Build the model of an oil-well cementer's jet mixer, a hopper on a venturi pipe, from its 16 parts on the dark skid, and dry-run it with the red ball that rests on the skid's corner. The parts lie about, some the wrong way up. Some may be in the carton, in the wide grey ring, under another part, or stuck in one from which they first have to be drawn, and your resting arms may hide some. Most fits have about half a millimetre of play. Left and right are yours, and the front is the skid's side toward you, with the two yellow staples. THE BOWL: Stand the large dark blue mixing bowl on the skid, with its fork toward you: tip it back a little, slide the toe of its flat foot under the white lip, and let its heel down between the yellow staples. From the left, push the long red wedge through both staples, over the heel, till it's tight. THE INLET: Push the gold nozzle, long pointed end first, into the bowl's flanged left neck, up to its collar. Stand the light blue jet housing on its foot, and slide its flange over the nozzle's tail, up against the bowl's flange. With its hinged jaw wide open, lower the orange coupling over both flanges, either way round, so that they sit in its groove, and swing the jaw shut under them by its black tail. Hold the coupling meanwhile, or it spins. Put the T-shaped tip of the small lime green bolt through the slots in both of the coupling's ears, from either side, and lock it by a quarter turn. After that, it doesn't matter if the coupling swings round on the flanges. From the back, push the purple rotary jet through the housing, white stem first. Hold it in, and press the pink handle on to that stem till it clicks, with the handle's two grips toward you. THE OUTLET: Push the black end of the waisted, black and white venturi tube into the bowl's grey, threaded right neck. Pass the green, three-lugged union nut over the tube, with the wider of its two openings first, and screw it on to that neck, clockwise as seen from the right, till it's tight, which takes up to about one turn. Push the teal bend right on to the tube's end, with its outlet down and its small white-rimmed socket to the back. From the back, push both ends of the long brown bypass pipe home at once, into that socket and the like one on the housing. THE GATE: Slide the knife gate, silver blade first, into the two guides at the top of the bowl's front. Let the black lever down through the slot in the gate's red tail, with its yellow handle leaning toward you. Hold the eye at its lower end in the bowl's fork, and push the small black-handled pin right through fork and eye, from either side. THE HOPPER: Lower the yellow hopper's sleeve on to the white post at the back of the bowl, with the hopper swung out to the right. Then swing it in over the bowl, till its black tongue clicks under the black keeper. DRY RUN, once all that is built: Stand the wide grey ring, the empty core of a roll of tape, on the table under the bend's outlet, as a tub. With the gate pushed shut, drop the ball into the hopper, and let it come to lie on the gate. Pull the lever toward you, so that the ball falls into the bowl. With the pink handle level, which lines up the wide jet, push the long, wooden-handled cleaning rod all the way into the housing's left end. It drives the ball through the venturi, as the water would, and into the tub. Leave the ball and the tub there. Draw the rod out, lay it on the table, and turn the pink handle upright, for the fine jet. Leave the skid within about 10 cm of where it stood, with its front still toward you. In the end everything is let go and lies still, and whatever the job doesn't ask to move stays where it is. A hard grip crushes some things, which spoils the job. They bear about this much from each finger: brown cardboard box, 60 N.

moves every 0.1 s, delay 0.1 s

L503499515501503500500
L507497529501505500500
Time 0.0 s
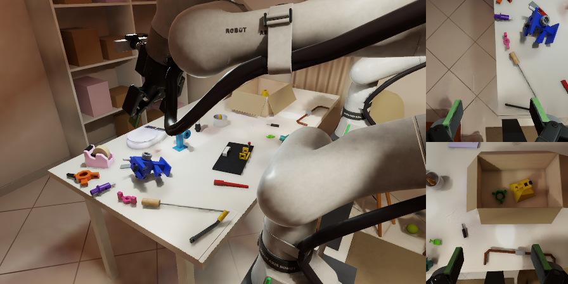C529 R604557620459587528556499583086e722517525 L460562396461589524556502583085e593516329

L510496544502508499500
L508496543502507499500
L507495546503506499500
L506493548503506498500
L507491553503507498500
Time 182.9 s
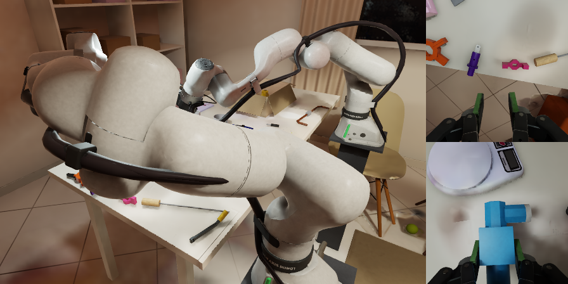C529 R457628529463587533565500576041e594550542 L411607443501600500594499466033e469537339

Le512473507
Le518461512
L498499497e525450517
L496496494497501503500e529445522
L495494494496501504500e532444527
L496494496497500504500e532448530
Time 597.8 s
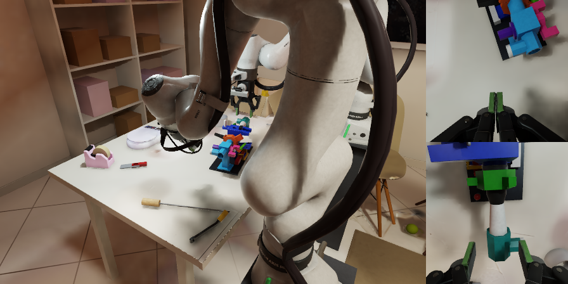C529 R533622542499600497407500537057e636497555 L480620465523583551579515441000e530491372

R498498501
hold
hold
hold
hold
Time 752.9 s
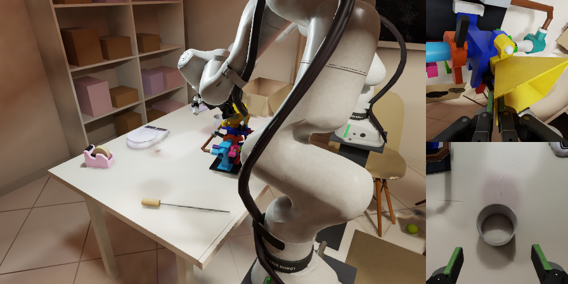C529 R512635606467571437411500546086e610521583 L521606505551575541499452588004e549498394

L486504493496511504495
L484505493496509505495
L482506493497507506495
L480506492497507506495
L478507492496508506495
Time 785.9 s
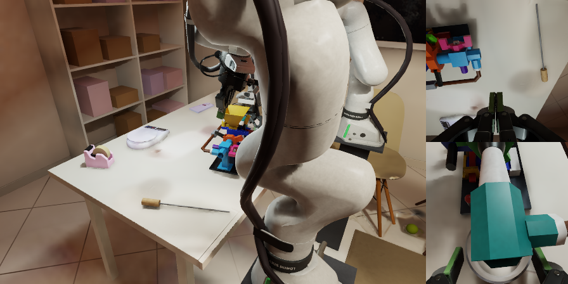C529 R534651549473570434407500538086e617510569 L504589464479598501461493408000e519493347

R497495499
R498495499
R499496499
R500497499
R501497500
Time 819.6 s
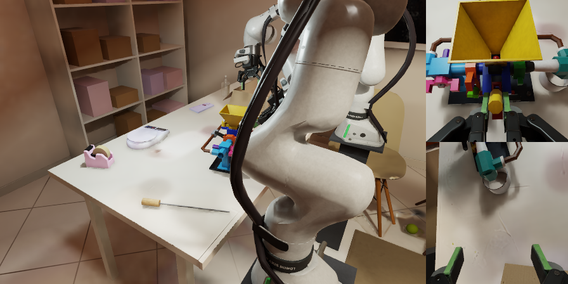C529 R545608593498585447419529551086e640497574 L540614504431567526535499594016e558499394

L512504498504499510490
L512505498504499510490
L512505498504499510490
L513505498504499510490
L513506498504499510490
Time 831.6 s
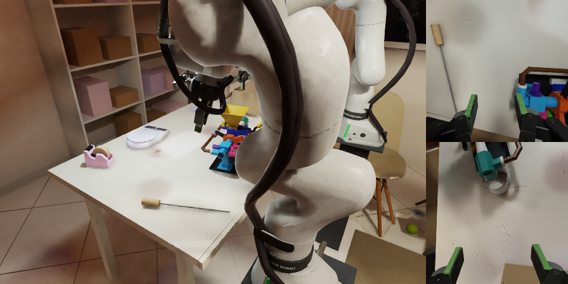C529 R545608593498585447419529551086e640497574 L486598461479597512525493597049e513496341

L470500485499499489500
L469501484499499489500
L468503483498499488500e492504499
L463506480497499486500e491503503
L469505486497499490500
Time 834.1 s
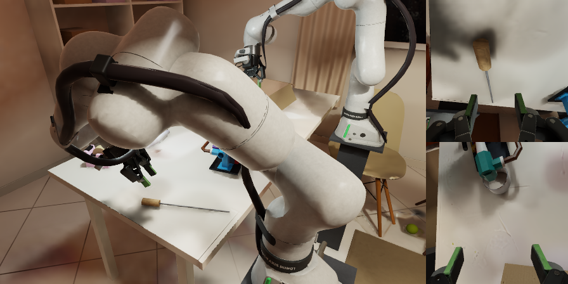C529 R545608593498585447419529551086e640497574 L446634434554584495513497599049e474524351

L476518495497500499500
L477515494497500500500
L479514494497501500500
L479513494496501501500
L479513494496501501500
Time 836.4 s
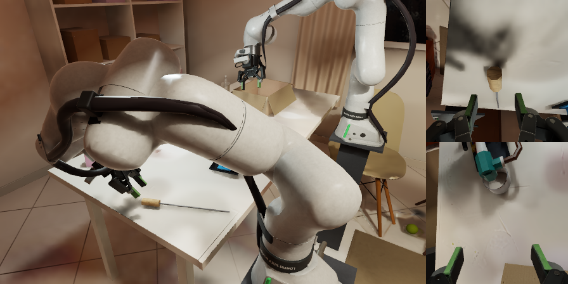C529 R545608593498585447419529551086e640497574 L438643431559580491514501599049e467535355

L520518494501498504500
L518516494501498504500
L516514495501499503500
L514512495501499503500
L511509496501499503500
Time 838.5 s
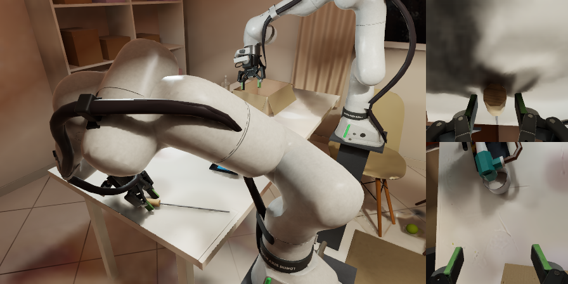C529 R545608593498585447419529551086e640497574 L448655429556582493512501599049e468535351

L500497501
L500499501
hold
hold
hold
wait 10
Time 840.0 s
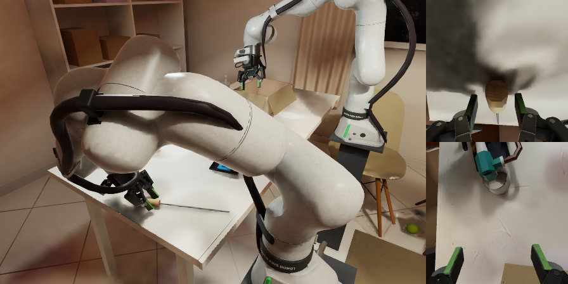C529 R545608593498585447419529551086e640497574 L448654429555583492512501599049e468533351

hold
hold
L499499501
L499499501501500500460
L499499501501500500460
L499499501500500500460
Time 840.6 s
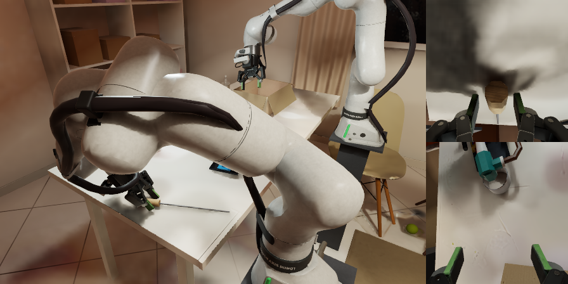C529 R545608593498585447419529551086e640497574 L448654429556583493512501599041e468534351

L499499501500500500463
L500499501500501499474
L500499501500501499475
L500499501500501499475
L501499501500501499475
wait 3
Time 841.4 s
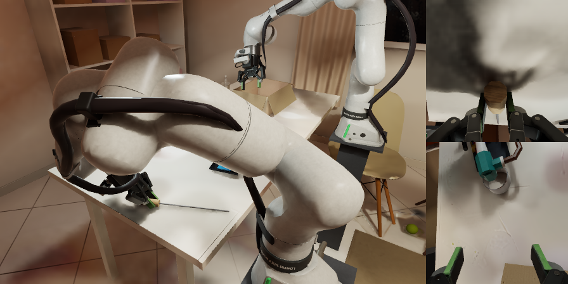C529 R545608593498585447419530551086e640497574 L448654429556583493511501599025e468534350

hold
L500494499
L500489499
L499475499
L500462499
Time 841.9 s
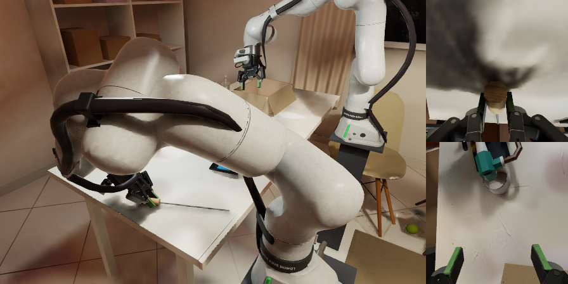C529 R545608593498585447419530551086e640497574 L448653430556582492513501599025e468534351

L500466497
L500475494
L501487492
L503493493
L504497494
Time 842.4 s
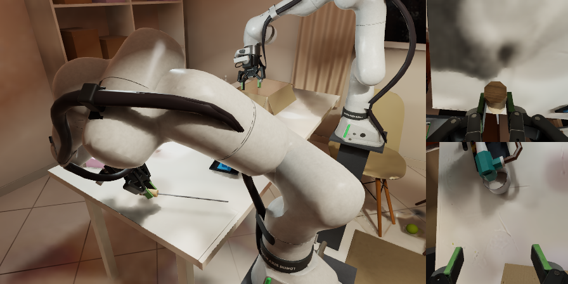C529 R545608593498585447419530551086e640497574 L447645431556582493513500599025e470531350

L504499495
L503500496
L501500498
hold
L499501502
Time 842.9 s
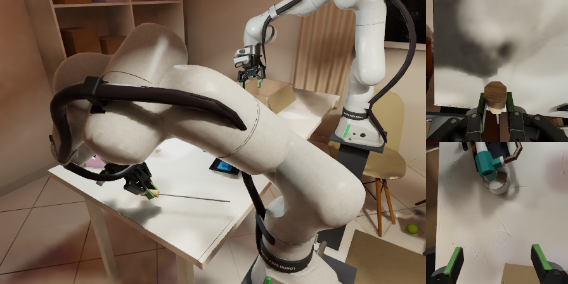C529 R545608593498585447419530551086e640497574 L448644429557582492513501599025e471529350

L498502502
L498502502
L499502502
L499502501
hold
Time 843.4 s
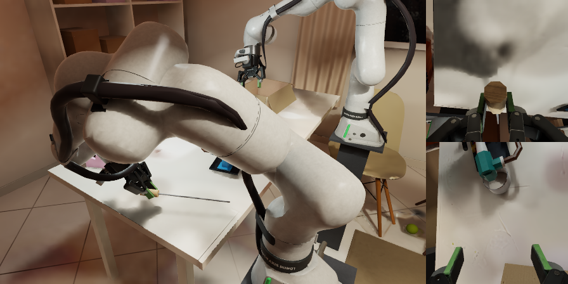C529 R545608593498585447419530551086e640497574 L448644429556582492513501599025e471529350

hold
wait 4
L506498496498492499490
L512496491495484498490
L517494485493478497490
L520493480491474496490
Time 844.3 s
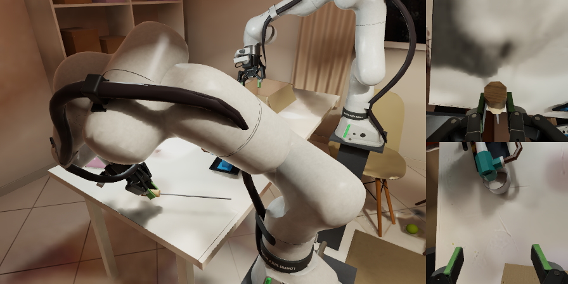C529 R545608593498585447419530551086e640497574 L449644429558581496505501600025e472528348

L521491479489473496490
L522490479488473496490
L523489481487473495490
L524489482487474495490
L524488483487474494490
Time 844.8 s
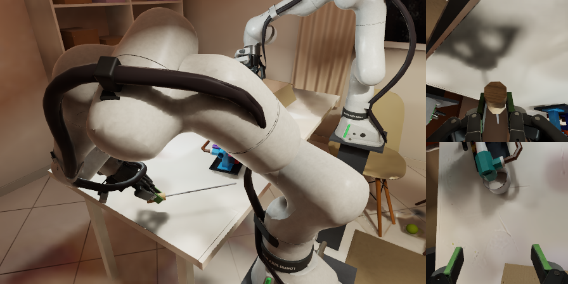C529 R545608593498585447419530551086e640497574 L456642422564577507474513596025e477522341

L524488483487475493490
L524488483487475493490
L524489483486475492490
L524489483486476491490
L524489483486476491490
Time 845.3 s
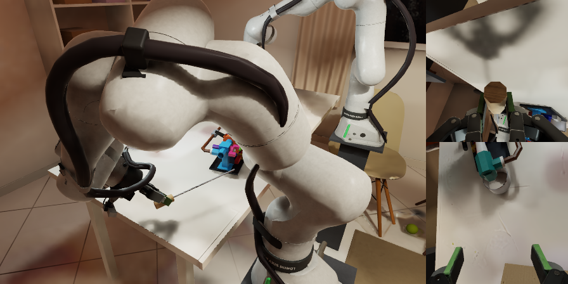C529 R545608593498585447419530551086e640497574 L463640416568572517451527583025e483516337

L523489484486477490490
L523489484485477489490
L523489485485478489490
L523489485484478488490
L524489484484479487490
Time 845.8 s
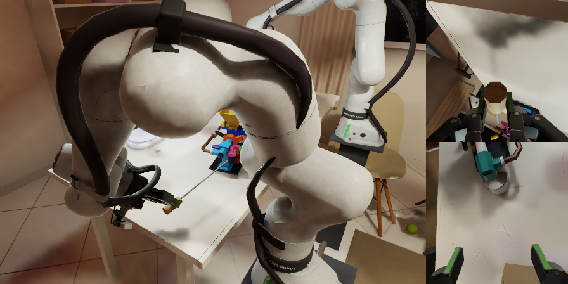C529 R545608593498585447419530551086e640497574 L471637409571564529434548558025e491511335

L524488483484480486490
L519490487488486489490
L519490491489488489490
L519490495489488489490
L518490497490490490490
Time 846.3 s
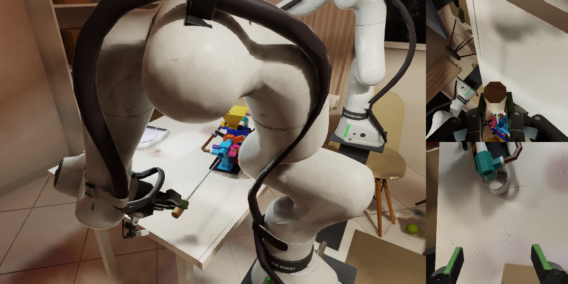C529 R545608593498585447419530551086e640497574 L476635405572560536430561537025e496507334

L516491500493493492490
L512492503495497494490
L510492506496499496490
L509493509497500497490
L509493511497500497490
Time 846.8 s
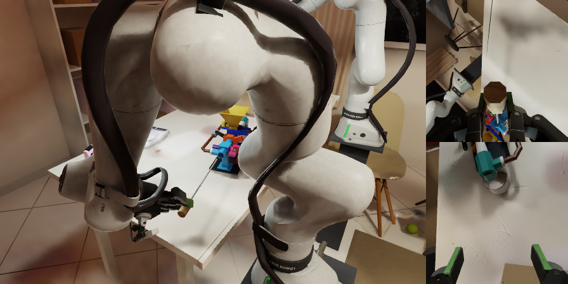C529 R545608593498585447419530551086e640497574 L480634405572557539432568527025e498505335

L508493511497500497490
L506494508497500498490
L505495506497500498490
L504496505497501499490
L504496505497501499490
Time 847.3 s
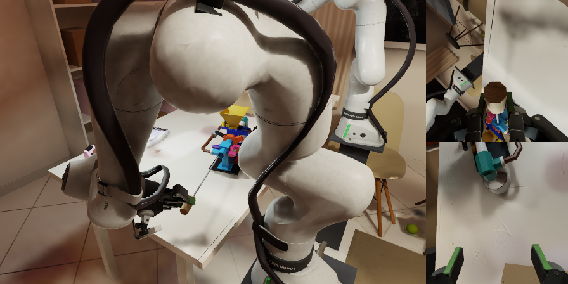C529 R545608593498585447419530551086e640497574 L482634407573556540433569526025e498505336

L504496505497501499490
L503496503497501499490
L502497501
L501498500
L501499499
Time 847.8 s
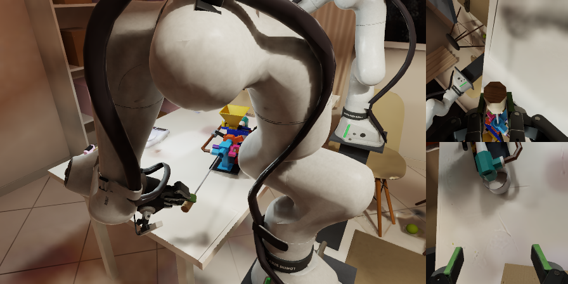C529 R545608593498585447419530551086e640497574 L482633408573557538433570525025e498505336

L501499498
L501499499
hold
hold
hold
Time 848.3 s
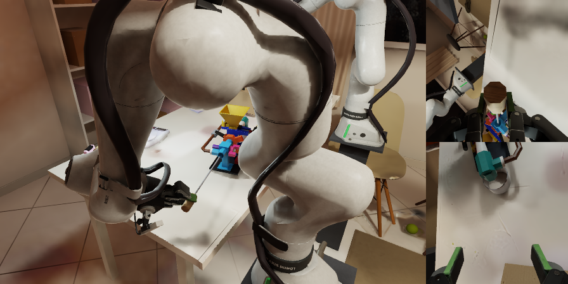C529 R545608593498585447419530551086e640497574 L483633408574556537433570525025e498504337

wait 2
L500500502
L501500504
L502500506
L503500509
L504500511
L504500512
L504500514
L503501515
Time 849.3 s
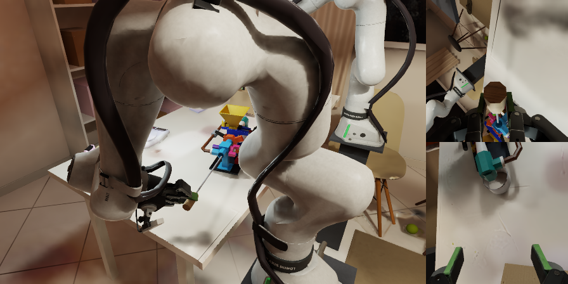C529 R545608593498585447419530551086e640497574 L484632410574556536434571525025e498504338

L503501514
L503502515
L503502516
L503503516
L504503516
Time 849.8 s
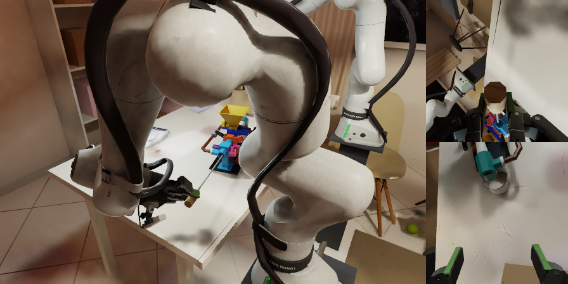C529 R545608593498585447419530551086e640497574 L485632412575556536435571525025e498504339

L504503517
L504503516
L505503517
L505502517
L505502517
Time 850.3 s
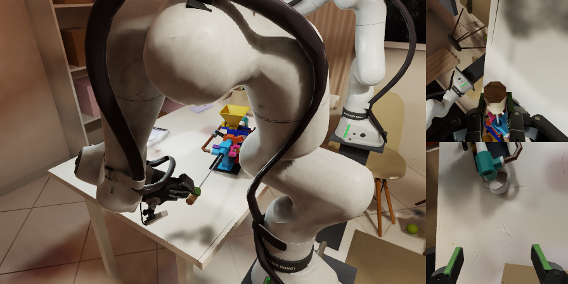C529 R545608593498585447419530551086e640497574 L485632415574557535434571525025e497504340

L505502517
L505503517
L505503517502498500490
L505503518502498500490
L505503518502498500490
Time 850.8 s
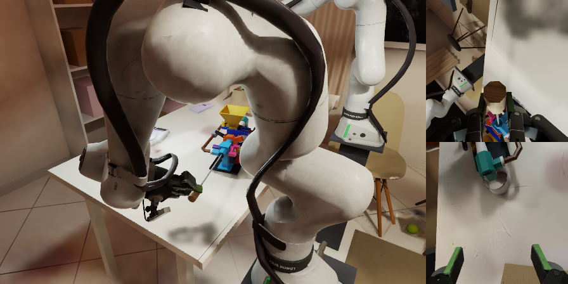C529 R545608593498585447419530551086e640497574 L487632418574557535434571525025e497504341

L504503517502498500490
L504502518503498500490
L504502518503498500490
L504502518502498500490
L505502518502498500490
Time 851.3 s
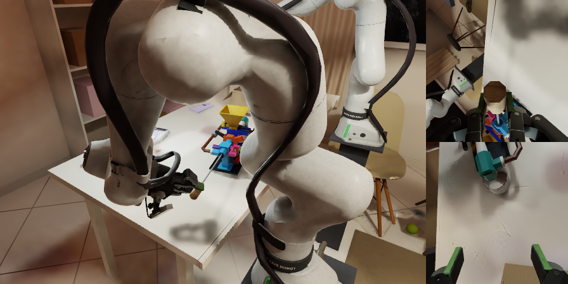C529 R545608593498585447419530551086e640497574 L488632421574557535434571525025e496504341

L505502519502497500490
L504502518502497500490
L504503518502497500490
L504503518502498500490
L503503517503498500490
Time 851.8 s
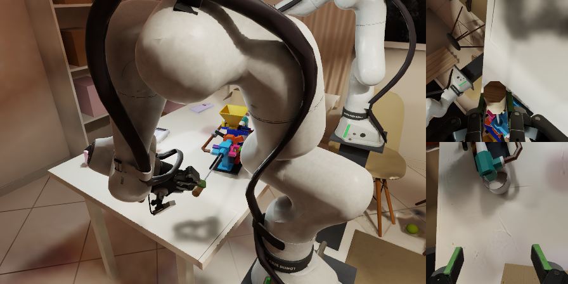C529 R545608593498585447419530551086e640497574 L489632424574557535434571525025e496505342

L504502518503498500490
L504502518502497499490
L504502518502497499490
L504502519502497500490
L503502519502498500490
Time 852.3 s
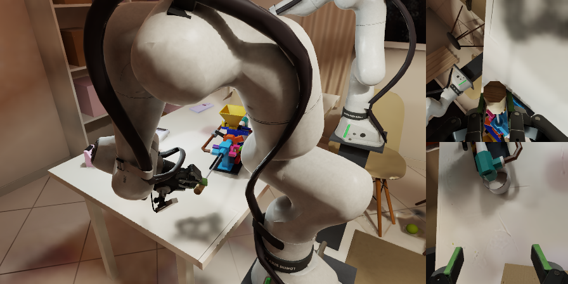C529 R545608593498585447419530551086e640497574 L490632427575557535434571525025e494505343

L503501518502498500490
L503501518502498500490
L503501519502497500490
L503501518503497500490
L503501518502497500490
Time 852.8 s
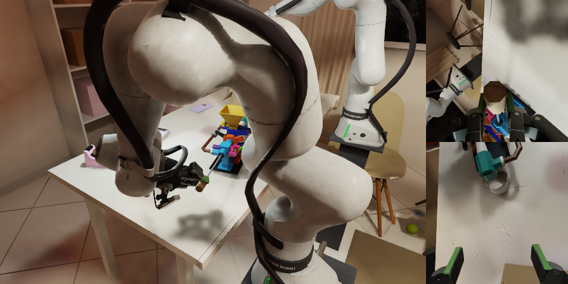C529 R545608593498585447419530551086e640497574 L492632430575557535434571525025e494506344

L503502518502498500490
L503502518502498500490
L503501519502498500490
L503501519502497499490
L502501518503497499490
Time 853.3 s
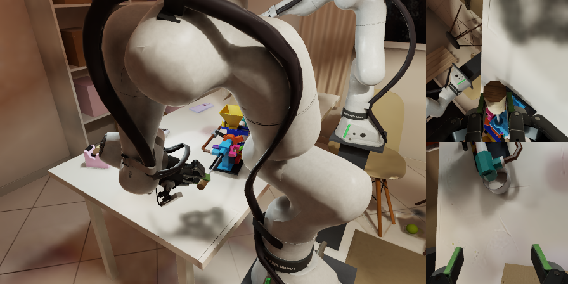C529 R545608593498585447419530551086e640497574 L493632433574557535434571525025e493506345

L502501519503497499490
L502500519503497500490
L502500519502498500490
L501500516502498500490
L500500514502498500490
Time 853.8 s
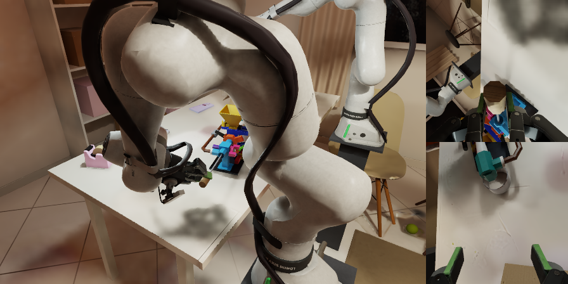C529 R545608593498585447419530551086e640497574 L494632436574557535434571525025e492507345

L499500512502498499490
L499500511502497499490
L499500511502497499490
L498500510502498500490
L498500507
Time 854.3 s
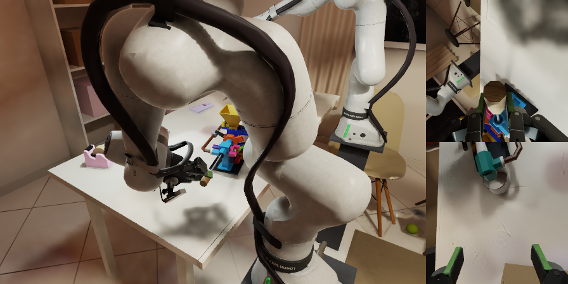C529 R545608593498585447419530551086e640497574 L494632438574556536434571525025e491507345

L498499505
L498499503
L498499501
L498500500
hold
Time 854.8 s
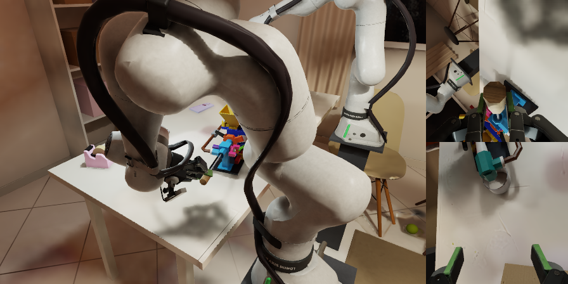C529 R545608593498585447419530551086e640497574 L494632440574556537434571525025e490508345

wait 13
L501500501
L502500504
L502500506
L503500509
L504500511
L504500511
L504500511
L504499512
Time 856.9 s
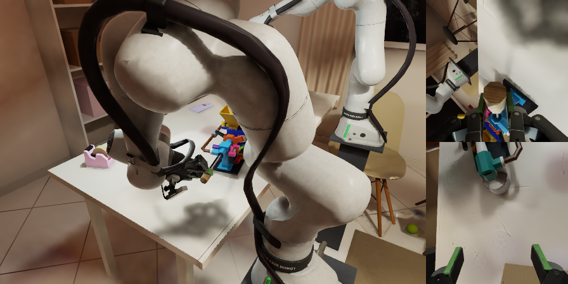C529 R545608593498585447419530551086e640497574 L495632442574556537433570525025e489508346

L504499511
L505499512
L505499513
L505499512
L505499513
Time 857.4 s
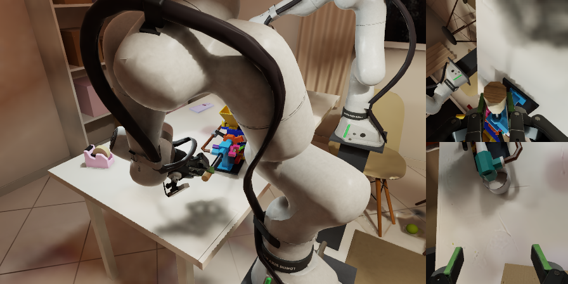C529 R545608593498585447419530551086e640497574 L496632445573557537433570524025e489508347

L505499513
L505499513
L505499514
L505499514
L505499514
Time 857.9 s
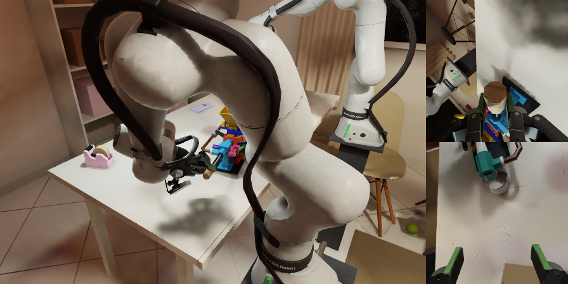C529 R545608593498585447419530551086e640497574 L497632447573558537433570524025e488509349

L505499514
L506499514
L505499514
L505499514
L505499514
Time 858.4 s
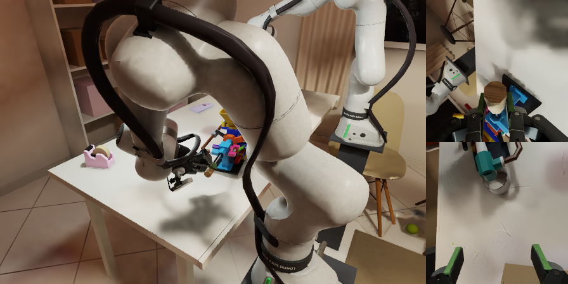C529 R545608593498585447419530551086e640497574 L498632450573558537433570524025e487509350

L505499513502500498490
L506499514502500498490
L506499514502500498490
L506499513
L506499513
